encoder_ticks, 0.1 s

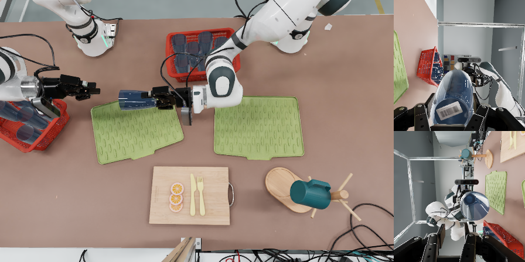R joints 1 4 -12 -136 81 84 -51, 459 -319 331, -2 100 -4, -1 -4 -100, 36. L joints -20 40 -31 -98 -118 133 62, 477 -153 277, 5 -100 2, 2 2 100, 66. Camera 891 64 1040, -35 -3 -93, 0 100 -3
2063,2094,1916,499,2967,3007,1467,36,1824,2501,1694,934,705,3561,2756,66

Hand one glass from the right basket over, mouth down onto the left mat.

2038,2068,1888,499,2903,3037,1506,36,1892,2389,1691,798,757,3523,2729,25
